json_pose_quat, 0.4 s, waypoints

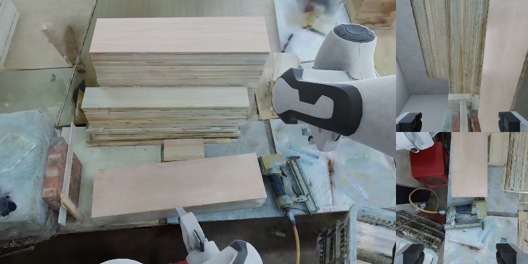R 521 -274 419, -1 -1 -100, 96 28 -1, 67. L 327 20 172, 78 63 -2, -2 -1 -100, 71. Camera 44 -76 1059, 54 9 -84, 16 -99 0
{"right": {"position": [0.521, -0.274, 0.419], "rotation": [0.002, -0.599, -0.801, 0.005], "gripper": 0.067}, "left": {"position": [0.327, 0.020, 0.172], "rotation": [0.632, -0.644, 0.311, -0.300], "gripper": 0.071}}

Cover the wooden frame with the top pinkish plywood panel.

{"right": {"rotation": [0.003, -0.601, -0.799, 0.003]}, "left": {"position": [0.324, 0.021, 0.182], "rotation": [0.632, -0.641, 0.314, -0.302], "gripper": 0.078}}
